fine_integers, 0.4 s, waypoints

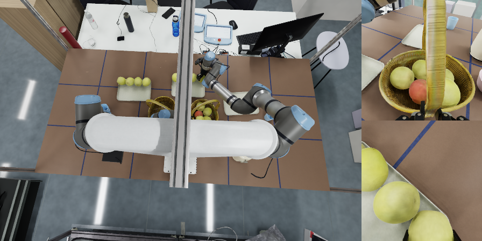R 709 -158 43, -8 11 -99, 66 -74 -14, 70. L 315 -74 129, 23 -67 -70, -92 -39 7, 22. Camera -171 -12 1587, 29 2 -96, 5 -100 0
70914,-15797,4347,-28103,-10740,566,6955,31496,-7379,12856,21302,-13631,8287,2187

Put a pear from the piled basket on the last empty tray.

70010,-17842,10347,-28117,-10754,545,8760,31501,-7326,12861,21332,-13699,8264,0
